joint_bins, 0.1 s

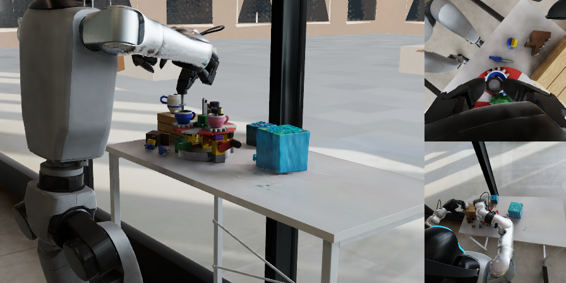R joints -80 -12 65 19 -9 49 27, 334 71 165, -30 28 -91, 79 60 -8, 22, tips -25 65 124, -24 92 117, -53 38 50. L joints -35 77 -32 -4 -16 1 -8, 326 166 209, -7 -60 -80, 85 -45 27, 16, tips 20 71 120, 21 91 122, 50 39 48. Camera -589 -1060 372, 65 72 -22, 74 -67 1

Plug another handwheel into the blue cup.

127 136 127 130 126 151 126 0 128 128 128 128 128 128 128 128 128 128 128 128 128 128 128 128 60 128 128 128 128 128 128 128 128 128
